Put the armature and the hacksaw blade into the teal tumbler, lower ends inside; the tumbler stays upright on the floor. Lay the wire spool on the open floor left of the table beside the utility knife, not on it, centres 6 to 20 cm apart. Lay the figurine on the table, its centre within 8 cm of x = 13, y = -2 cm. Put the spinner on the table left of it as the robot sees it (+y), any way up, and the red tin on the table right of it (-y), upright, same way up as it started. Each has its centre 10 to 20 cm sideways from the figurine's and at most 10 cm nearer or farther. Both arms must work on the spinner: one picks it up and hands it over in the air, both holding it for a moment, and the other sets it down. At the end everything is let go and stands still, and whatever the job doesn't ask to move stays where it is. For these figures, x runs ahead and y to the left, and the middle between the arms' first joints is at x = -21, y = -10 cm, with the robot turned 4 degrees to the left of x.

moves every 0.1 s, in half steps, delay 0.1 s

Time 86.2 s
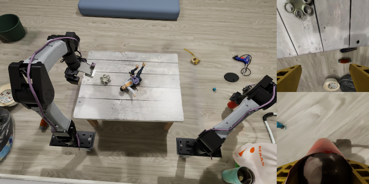C563 R671754362519595526578501438051 L425684368500600500481500402078

R507468503
R507466505
R509468506
R509474506
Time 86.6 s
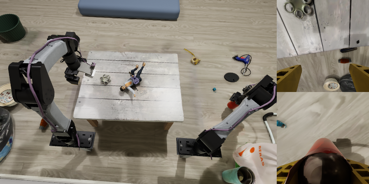C563 R671752362520595525578501438051 L425684368500600500481500402078

R505486505
hold
R495506497
R497506496
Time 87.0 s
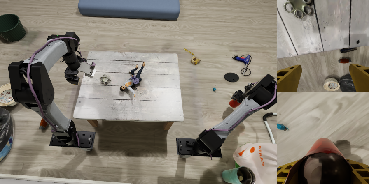C563 R672750363521594526578500438051 L425684368500600500481500402078

R497506496
R500504498
R500506498
R500504498
R500504500
R500504500
R500504498
R477488508500490502500
R453470521498480502500
R415440536498464502500
R393406557500452500500
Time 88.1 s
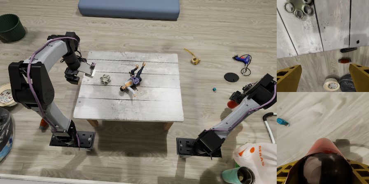C563 R665750362517596524582500443051 L425684368500600500481500402078

R380382566504444497500
R375378562506440499500
R368388545502438502500
R363398530499438504500
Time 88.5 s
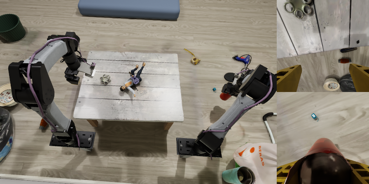C563 R646731373512595530595498469051 L425684368500600500481500402078

R357400519497436505500
R356398513495434505500
R355394509495434507500
R356394503495434507500
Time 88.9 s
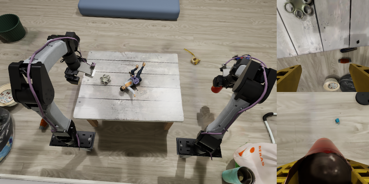C563 R624714377502595531600497501051 L425684368500600500481500402078

R355394495495432507500
R353394489493432507500
R353394489493428507500
R356390491495428507500
